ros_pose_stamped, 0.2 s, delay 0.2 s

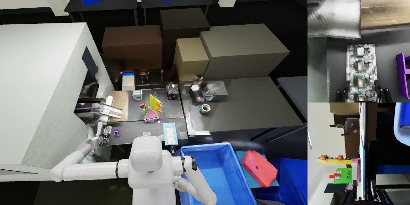R 200 -201 4, 100 0 0, 0 0 -100, 29. L 368 436 24, 56 -3 -83, -6 -100 0, 52. Camera -110 -30 1330, 53 -2 -85, -6 -100 -2
right_pose: {position: {x: 0.2002, y: -0.2006, z: 0.0037}, orientation: {x: -0.502, y: 0.499, z: -0.499, w: 0.500}}
right_gripper: {position: 0.0293}
left_pose: {position: {x: 0.3676, y: 0.4358, z: 0.0241}, orientation: {x: 0.956, y: -0.029, z: 0.292, w: 0.007}}
left_gripper: {position: 0.0522}

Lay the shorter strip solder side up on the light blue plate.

right_pose: {position: {x: 0.1977, y: -0.1886, z: 0.0197}, orientation: {x: -0.524, y: 0.476, z: -0.476, w: 0.521}}
right_gripper: {position: 0.0695}
left_pose: {position: {x: 0.3621, y: 0.4405, z: 0.0318}, orientation: {x: 0.956, y: -0.029, z: 0.292, w: 0.008}}
left_gripper: {position: 0.0114}
